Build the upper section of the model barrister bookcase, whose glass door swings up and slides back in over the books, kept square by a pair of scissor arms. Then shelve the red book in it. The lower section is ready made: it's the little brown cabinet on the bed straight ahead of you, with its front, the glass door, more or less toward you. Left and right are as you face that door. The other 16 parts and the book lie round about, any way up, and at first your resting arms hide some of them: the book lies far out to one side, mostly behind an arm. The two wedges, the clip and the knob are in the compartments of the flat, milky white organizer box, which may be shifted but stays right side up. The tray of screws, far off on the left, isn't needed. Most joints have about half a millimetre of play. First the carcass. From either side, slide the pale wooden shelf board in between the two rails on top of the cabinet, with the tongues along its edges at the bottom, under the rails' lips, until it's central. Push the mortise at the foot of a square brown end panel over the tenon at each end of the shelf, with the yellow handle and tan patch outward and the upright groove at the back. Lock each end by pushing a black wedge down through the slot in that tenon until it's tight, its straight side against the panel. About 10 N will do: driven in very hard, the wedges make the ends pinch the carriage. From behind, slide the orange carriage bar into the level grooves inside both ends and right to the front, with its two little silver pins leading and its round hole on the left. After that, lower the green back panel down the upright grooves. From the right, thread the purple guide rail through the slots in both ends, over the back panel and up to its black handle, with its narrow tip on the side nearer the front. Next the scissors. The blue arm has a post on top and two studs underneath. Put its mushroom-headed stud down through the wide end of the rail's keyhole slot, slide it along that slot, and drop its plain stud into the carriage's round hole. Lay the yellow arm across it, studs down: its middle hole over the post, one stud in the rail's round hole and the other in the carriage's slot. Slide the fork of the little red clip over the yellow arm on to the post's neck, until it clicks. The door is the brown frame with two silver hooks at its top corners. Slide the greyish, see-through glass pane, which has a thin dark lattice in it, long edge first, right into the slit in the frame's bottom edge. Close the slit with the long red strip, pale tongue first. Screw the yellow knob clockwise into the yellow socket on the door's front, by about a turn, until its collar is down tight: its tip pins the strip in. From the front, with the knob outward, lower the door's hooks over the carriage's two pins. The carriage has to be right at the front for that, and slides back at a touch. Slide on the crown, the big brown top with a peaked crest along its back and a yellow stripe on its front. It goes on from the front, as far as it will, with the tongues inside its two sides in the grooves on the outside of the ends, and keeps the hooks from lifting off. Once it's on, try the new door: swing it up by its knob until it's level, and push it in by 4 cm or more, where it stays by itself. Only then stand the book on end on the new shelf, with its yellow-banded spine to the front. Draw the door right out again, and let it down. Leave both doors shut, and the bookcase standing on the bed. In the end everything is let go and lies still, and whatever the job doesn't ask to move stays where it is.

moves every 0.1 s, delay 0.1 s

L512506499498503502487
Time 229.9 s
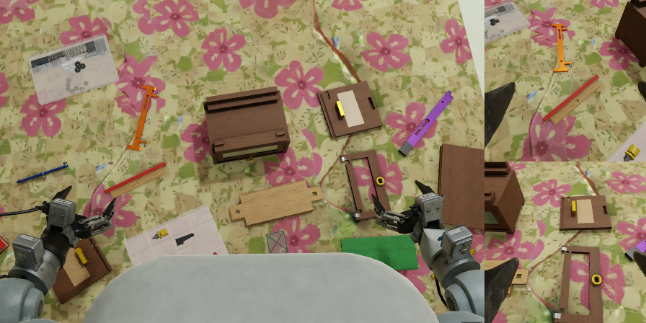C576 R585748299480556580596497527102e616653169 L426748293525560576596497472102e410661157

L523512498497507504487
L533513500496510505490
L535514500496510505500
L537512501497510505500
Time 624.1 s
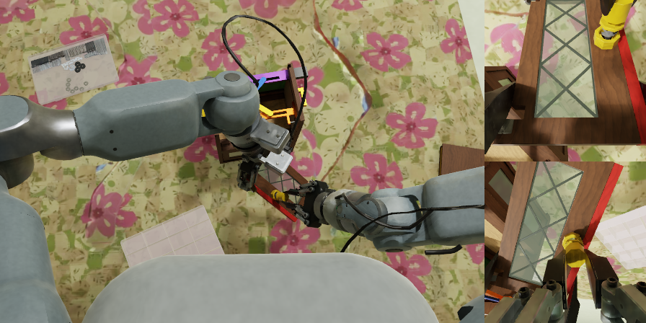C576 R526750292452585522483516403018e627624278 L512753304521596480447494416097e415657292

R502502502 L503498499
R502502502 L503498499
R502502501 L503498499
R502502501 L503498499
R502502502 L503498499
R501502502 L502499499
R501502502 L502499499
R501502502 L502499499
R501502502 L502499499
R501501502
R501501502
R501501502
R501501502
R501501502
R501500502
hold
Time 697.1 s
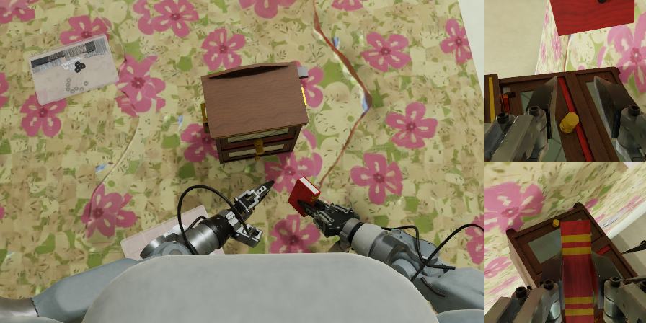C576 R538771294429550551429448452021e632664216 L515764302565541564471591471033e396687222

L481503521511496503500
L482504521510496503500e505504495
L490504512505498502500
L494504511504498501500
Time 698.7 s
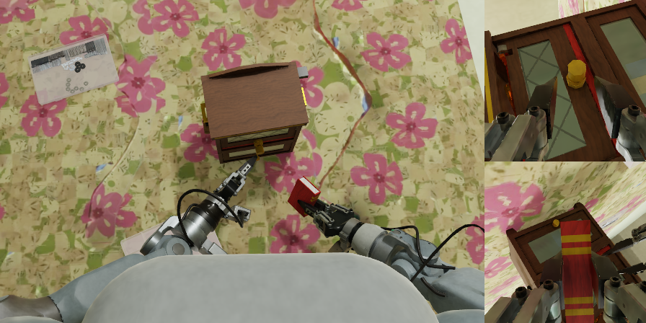C576 R538771294429550551429448452021e632664216 L505766319555526579466594494033e403692221

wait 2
L503502504
L506503508
L507502510499500499500
L505501509
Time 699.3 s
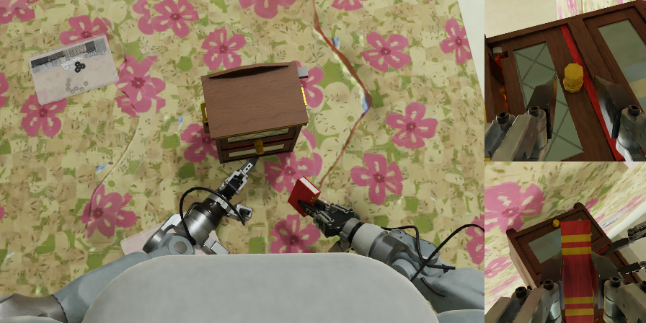C576 R538771294429550551429448452021e632664216 L507767320555526579466594493033e404693222

L504501508
L504501508
L502500506
L502500506
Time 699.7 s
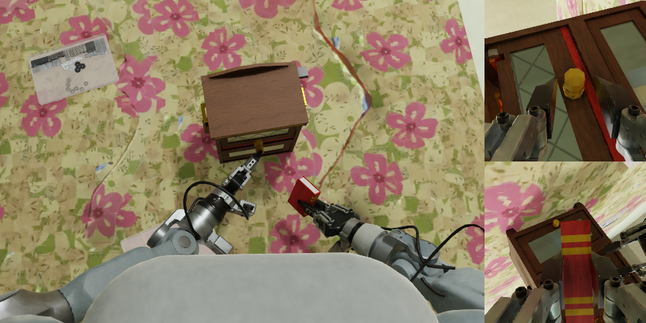C576 R538771294429550551429448452021e632664216 L509768322555526579466594492033e406694224

L503501507
L503500506
L501500504
L500500502
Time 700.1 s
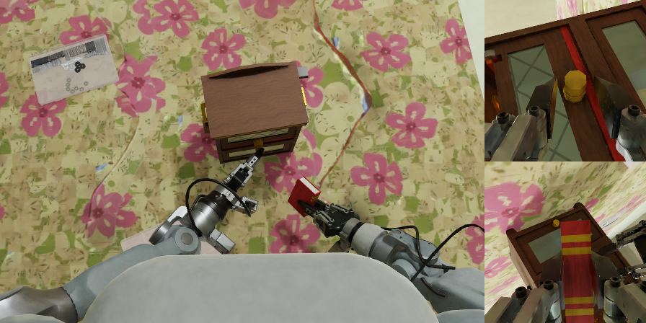C576 R538771294429550551429448452021e632664216 L510768324555526579466594492033e407695225

L500499502500500500495
L500499502500500500495
L500499502501500500495
L500498502501500500495
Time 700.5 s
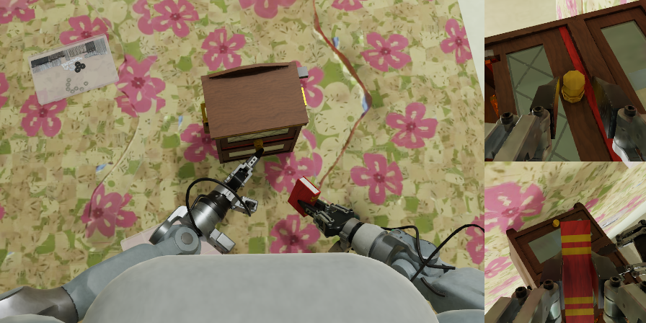C576 R538771294429550551429448452021e632664216 L510769324555527579466594492029e407695225

L500498502500500500495
L500498502500500500495
L500498502501500500495
L500498502501500500495
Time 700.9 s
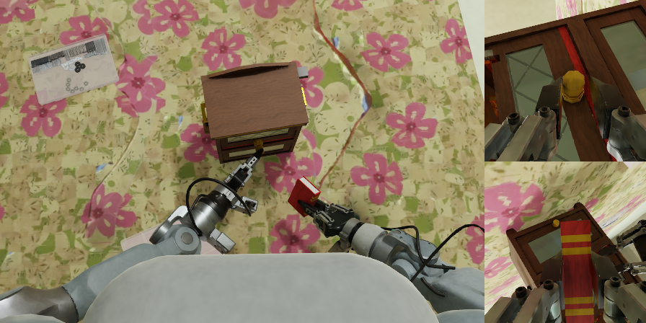C576 R538771294429550551429448452021e632664216 L510769324555527579466594492023e407695225

L500498501500500500495
L500499501500500500495
L500499501500500500495
L499499501500500500495
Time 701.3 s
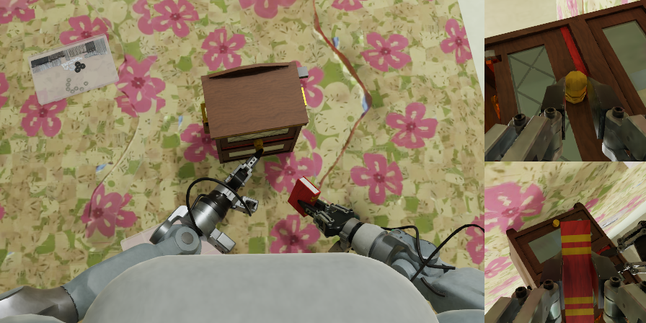C576 R538771294429550551429448452021e632664216 L510768324555526579466594492018e407695225

L499500501500500500495
L499500501500500500495
L499499501500500500509
hold
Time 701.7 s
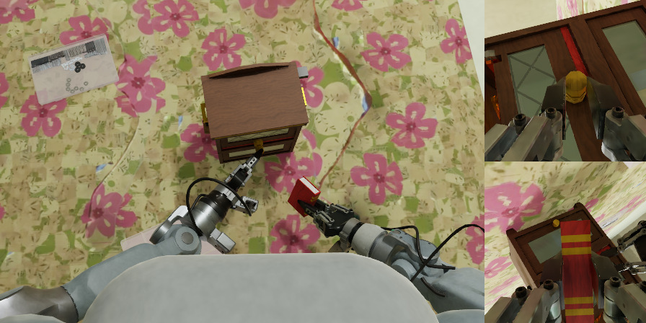C576 R538771294429550551429448452021e632664216 L510768324555526579466594492018e407695225

hold
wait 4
L500499498497500500500
L501498496494500499500
L501497494492500498500
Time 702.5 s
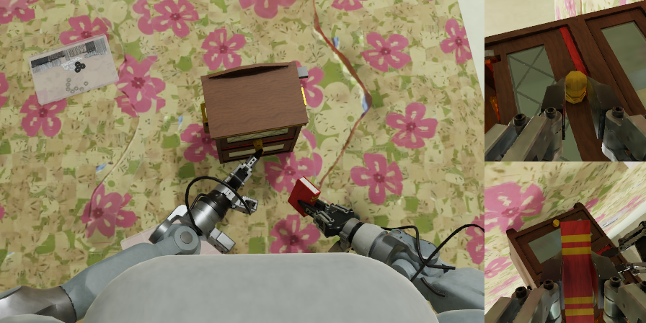C576 R538771294429550551429448452021e632664216 L510768324555529578466594489018e406694225

L501497492491500498500
L502495490489500498500
L502494489487500498500
L503492488485501498500
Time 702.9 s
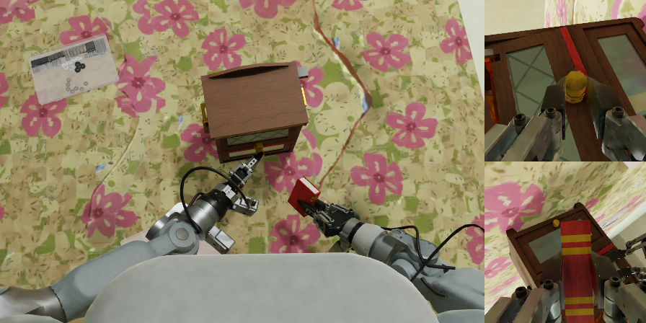C576 R538771294430550551429448452021e632664216 L510767320556538573469592475018e402692224

L503491488484501497500
L503489489483500497500
L502489489483500497500
L502488490484501497500
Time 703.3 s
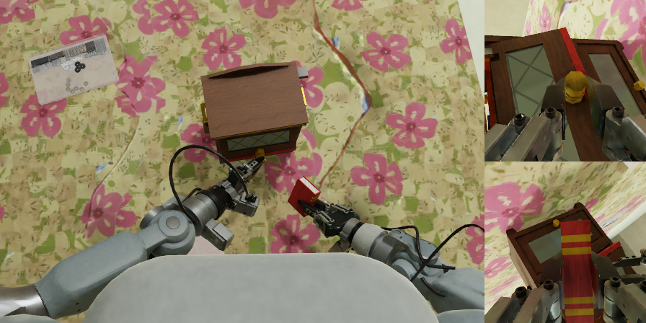C576 R538771294430550551429448452021e632664216 L511764315558553562473584454018e398688225

L502488491484501498500
L502487492484500498500
L502486493484500497500
L502486494485500497500
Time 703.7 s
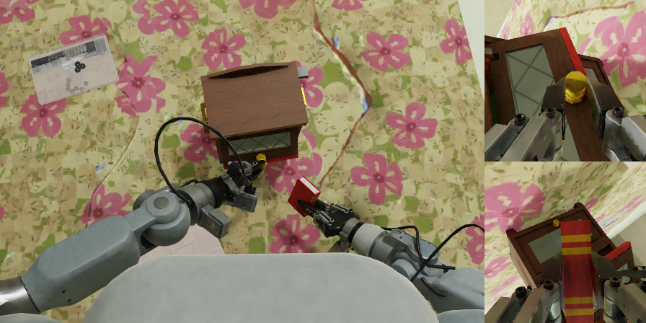C576 R538771294430550551429448452021e632664216 L512759311561564547477571434018e395686228

L502486496485501498500
L502486497484501498500
L501485499484500497500e504502508
L501485500485500497500e506504508
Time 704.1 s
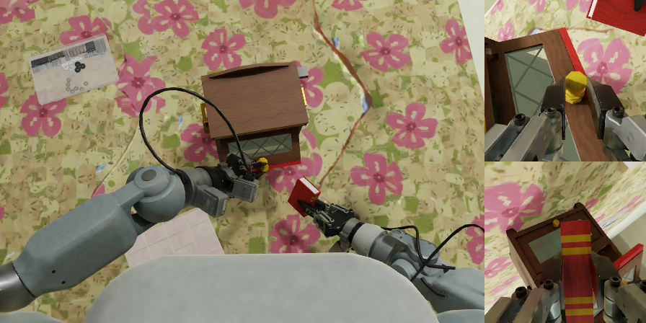C576 R538771294430550551429448452021e632664216 L512754308564571530479554419018e395685232

L501485500485499497500
L501486502484499498500
L501486503484500498500
L500486504484500497500
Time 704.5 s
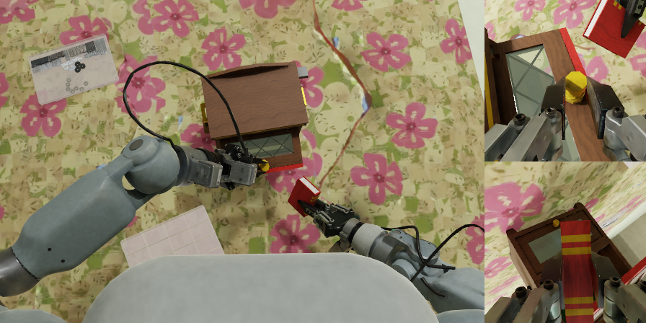C576 R538771294430550551429448452021e632664216 L513747306567573513481534408018e397686236

L500487505484500497500
L500489506486500498500
L500490506488499498500
L500492506490499499500
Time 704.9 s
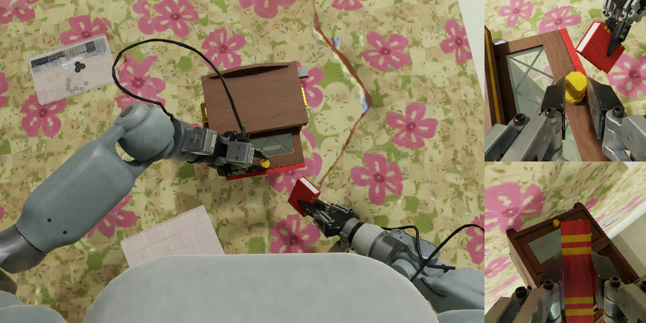C576 R538771294430550551429448452021e632664216 L513741306570571496482513403018e400686244

L500493505492499499500
L500494506493499499500
L500495506493500499500
L499497509496500499500
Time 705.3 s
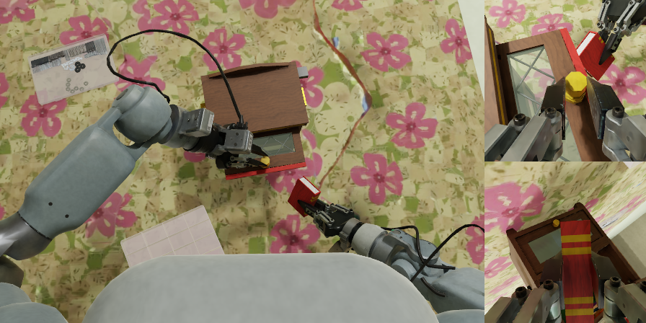C576 R538771294430550551429448452021e632664216 L512738307572569488482501402018e402686248

L499500512
L499501514
L499500516
L498500516
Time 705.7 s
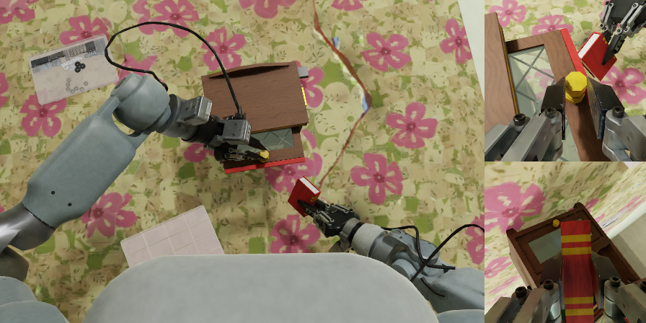C576 R538771294430550551429448452021e632664216 L512738311572568486482499402018e403686251

L499500514
L500500511
L500499507e498495506
L500500506e497495506
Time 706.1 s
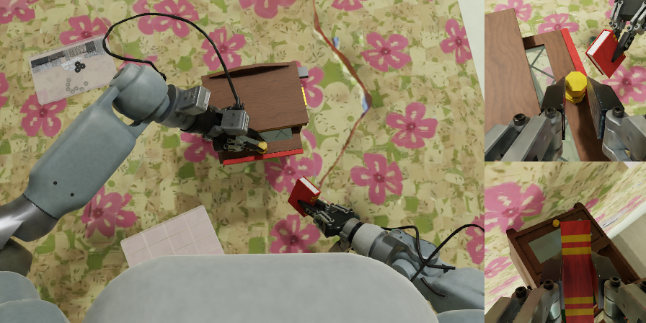C576 R538771294430550551429448452021e632664216 L511737315572568486482499402018e404686254

L499501507
L499501509
L499501509
L500501506
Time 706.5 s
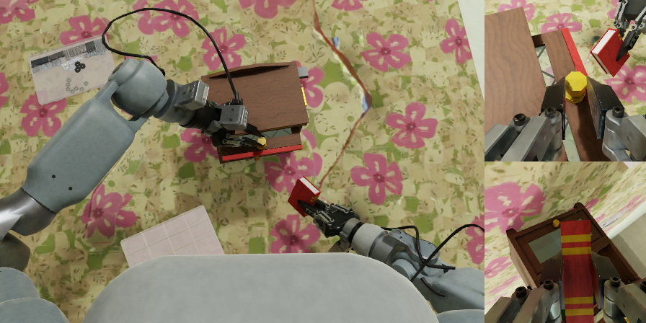C576 R538771294430550551429448452021e632664216 L510737317572568486482499402018e404684256

L501501503
hold
L501500500500500500514
L501500500500500500507
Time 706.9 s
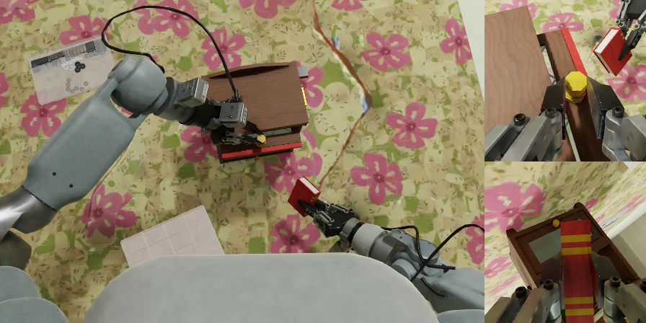C576 R538771294430550551429448452021e632664216 L510737318572568486482499402020e404684257

hold
hold
hold
hold
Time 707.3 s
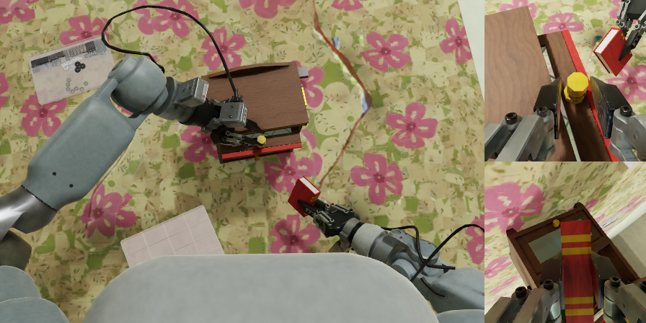C576 R538771294430550551429448452021e632665216 L510737318572568486482499402026e404684257

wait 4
R499497506504501498490
R497494512508501497490
R492490517512502495490
R491488522515502493490
R489486524516502493490
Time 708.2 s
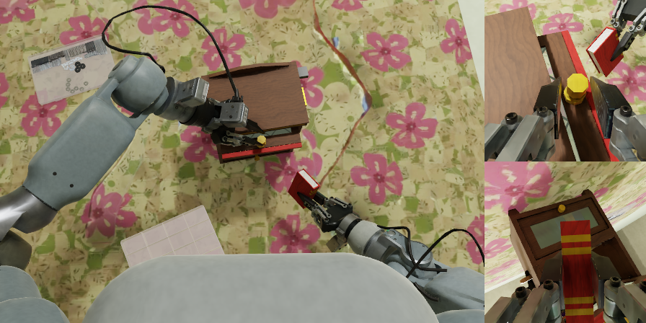C576 R537769300434547559425460447021e630667216 L511737318572568486482499402026e404684257

R489487525517503493490
R489489526517504492490e482522491
R491492525515504491490e479523491
R493492525515505491490
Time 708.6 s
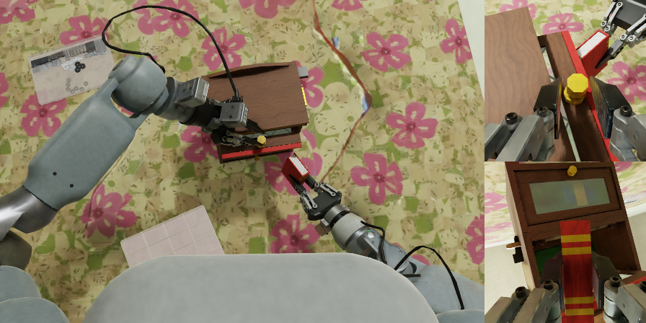C576 R532764310441537572420483443021e624675214 L511737318572568486482499402026e404684257

R492494524514505491490
R488498527508505495490
R486500532502505499490
R485499534501505500490
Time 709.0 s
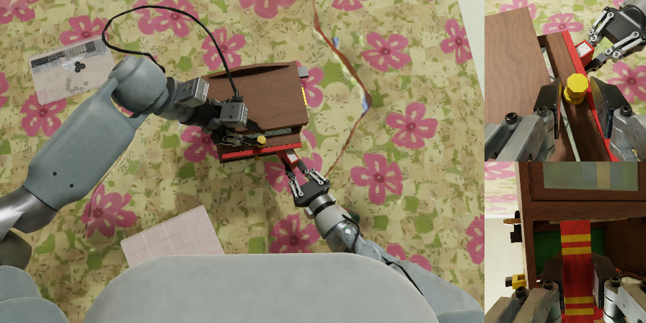C576 R528763320450531581415500447021e616684213 L511737318572568486482499402026e404684257

R485498535501506500490
R486499531501507500490e483516521
R488499528501508500490e484514522
R489501521500508499490
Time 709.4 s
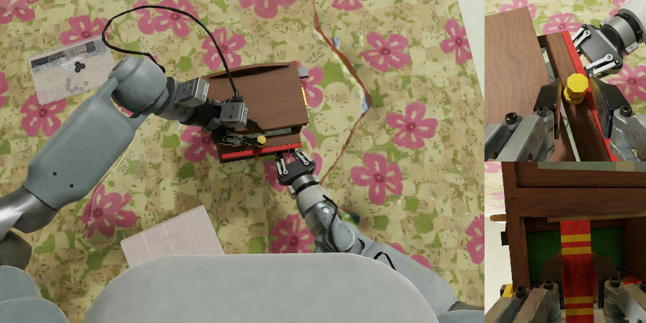C576 R522763333458530586410500456021e607691219 L511737318572568486482499402026e404684257

R490500517500508500490
R492500515500508500490
R495500515500508500490e487508517
R496499511501506500490e495503519
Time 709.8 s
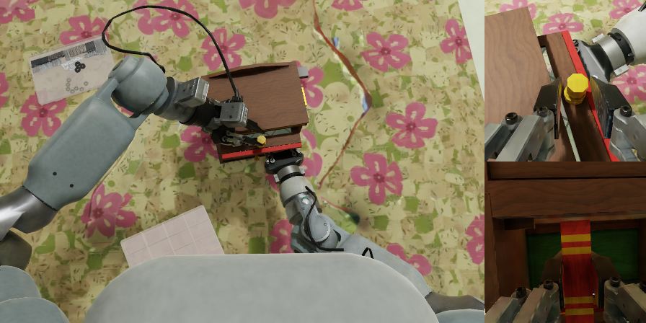C576 R518764339469531590406500467021e600696222 L511737318572568486482499402026e404684257

R494499508501503500490
R494501507500503500490
R496500508500504500490
R497500508500504500490e495502514
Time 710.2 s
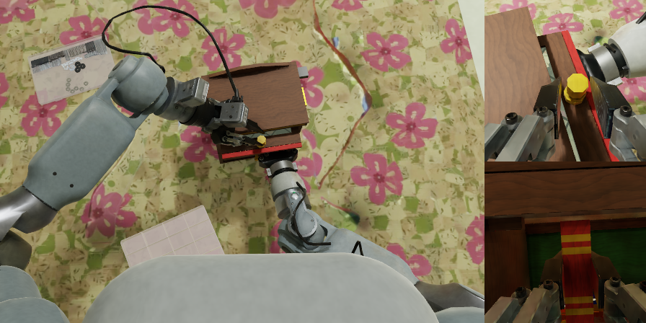C576 R516764342475530592404500473021e597698227 L511737318572568486482499402026e404684257

R498499506e500499516
R497500505501501499490
R499504504500502499490
R498503503
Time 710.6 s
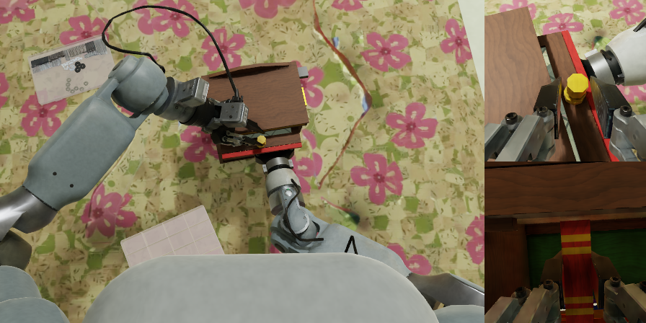C576 R516764345478530593403500477021e595698231 L511737318572568486482499402026e404684257

R499500502e500499507
Re502499506
hold
hold
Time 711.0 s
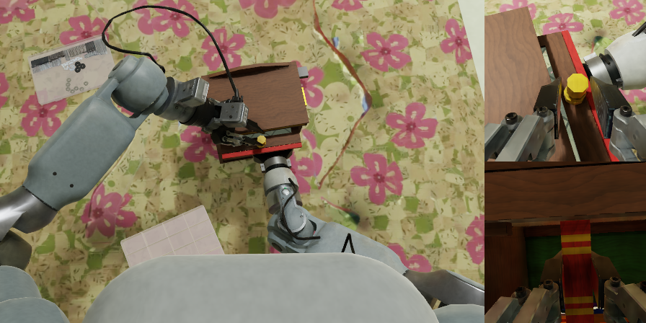C576 R515764345479531593402500478021e594699233 L511737318572568486482499402026e404684257

hold
R500500500500500500516
R500500500500500500516
R500500500500500500514
R501500500500500500505
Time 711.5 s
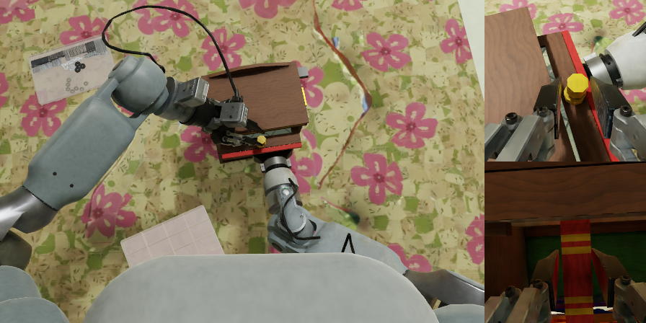C576 R515764345479531593402500478033e594699233 L511737318572568486482499402026e404684257

hold
hold
hold
R501499490
R502498480
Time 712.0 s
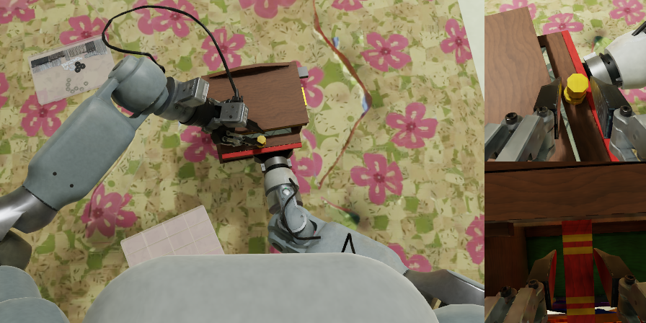C576 R516764345479530593402500478036e595698232 L511737318572568486482499402026e404684257

R502499473500496500500
R502498473500493501500e525487497
R504499477500490500500e530482502
R501497481500487500500
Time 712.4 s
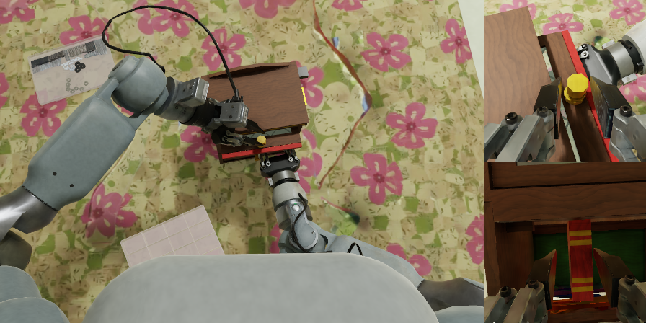C576 R519764336474530592404501472036e602695230 L511737318572568486482499402026e404684257

R502496483500487500500
R504497482500487500500
R509497477500488501500
R517498473500490501500
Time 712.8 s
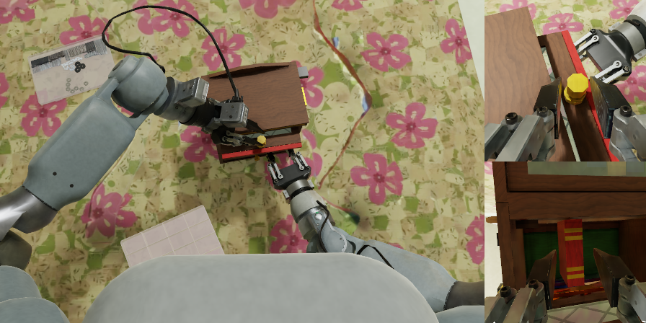C576 R521763328458530586410501456036e613687230 L511737318572568486482499402026e404684257

R514500476499493500500
R513502474496494502500
R514500471493493505500
R513502478495495503500
